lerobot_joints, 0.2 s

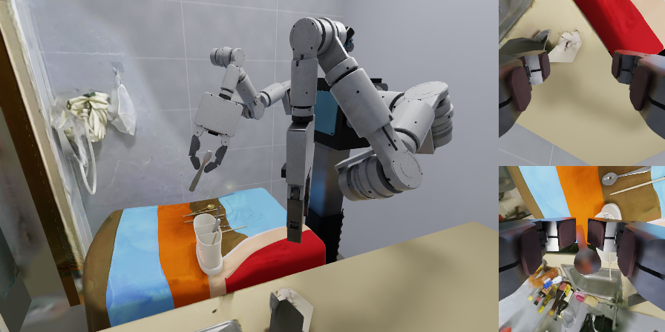R joints -20 115 75 -64 3 110 136, 632 47 296, 40 18 -90, -89 31 -33, 18. L joints -151 -66 117 -106 -76 142 -23, 441 441 259, -7 -4 -100, -66 -75 7, 102. Camera 759 927 631, -32 -88 -34, -94 34 0
{"right_j1.pos": -19.9, "right_j2.pos": 115.4, "right_j3.pos": 74.7, "right_j4.pos": -63.9, "right_j5.pos": 3.4, "right_j6.pos": 110.0, "right_j7.pos": 136.2, "right_grip.pos": 17, "left_j1.pos": -151.0, "left_j2.pos": -66.2, "left_j3.pos": 117.5, "left_j4.pos": -106.4, "left_j5.pos": -75.8, "left_j6.pos": 141.6, "left_j7.pos": -22.7, "left_grip.pos": 100}

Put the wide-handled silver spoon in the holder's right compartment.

{"right_j1.pos": -19.0, "right_j2.pos": 113.6, "right_j3.pos": 84.1, "right_j4.pos": -52.3, "right_j5.pos": 10.5, "right_j6.pos": 104.8, "right_j7.pos": 142.1, "right_grip.pos": 16, "left_j1.pos": -150.9, "left_j2.pos": -66.0, "left_j3.pos": 117.4, "left_j4.pos": -106.5, "left_j5.pos": -75.7, "left_j6.pos": 141.6, "left_j7.pos": -22.7, "left_grip.pos": 99}
